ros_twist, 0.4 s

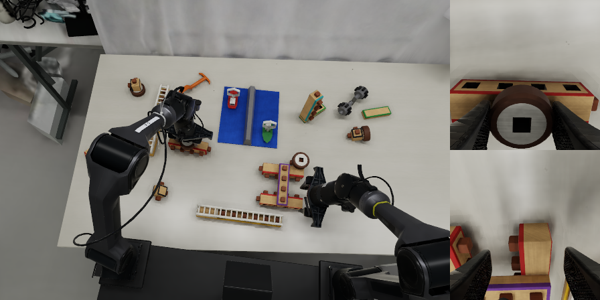R 215 -188 60, 10 26 -96, -100 2 -10, 62. L 370 182 49, 2 0 -100, -11 -99 0, 51. Camera -38 35 950, 39 3 -92, 11 -99 2

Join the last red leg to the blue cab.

right_twist: {linear: {x: 0.000, y: 0.000, z: 0.000}, angular: {x: 0.00, y: 0.00, z: 0.00}}
right_gripper: {position: 0.063}
left_twist: {linear: {x: -0.023, y: -0.087, z: 0.073}, angular: {x: -0.16, y: -0.17, z: -0.04}}
left_gripper: {position: 0.010}
